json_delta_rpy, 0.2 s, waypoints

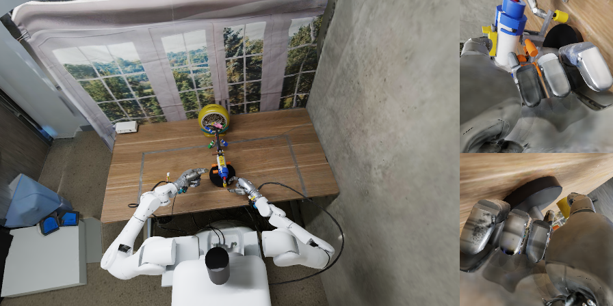R 446 -60 74, 16 81 -56, -98 19 1, 29, tips -37 -146 238, -35 -184 238, -11 -149 138, 8 -150 135, 28 -154 126. L 480 59 219, 10 -100 1, 51 5 -86, 27, tips -53 148 233, -51 184 232, -27 152 133, -6 155 129, 17 164 122. Camera -182 -35 1406, 55 -3 -84, -7 -100 -1

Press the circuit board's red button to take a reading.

{"right": {"position": {"x": -4.9, "y": -27.8, "z": 19.3}, "rotation": {"roll": -5.1, "pitch": -6.5, "yaw": -0.1}, "grip": 0.00, "thumb": {"thumb_x": 9.5, "thumb_y": -17.1, "thumb_z": -8.0}, "index": {"index_x": 5.1, "index_y": 16.8, "index_z": -6.4}, "ring": {"ring_x": 0.0, "ring_y": 0.1, "ring_z": 0.1}}, "left": {"position": {"x": 0.2, "y": 0.0, "z": 0.1}, "rotation": {"roll": 0.0, "pitch": 0.1, "yaw": 0.0}, "grip": 0.32, "thumb": {"thumb_x": 0.3, "thumb_y": 0.8, "thumb_z": -0.2}, "index": {"index_x": 0.3, "index_y": -0.8, "index_z": -0.2}, "ring": {"ring_x": 0.0, "ring_y": 0.0, "ring_z": -0.1}}}
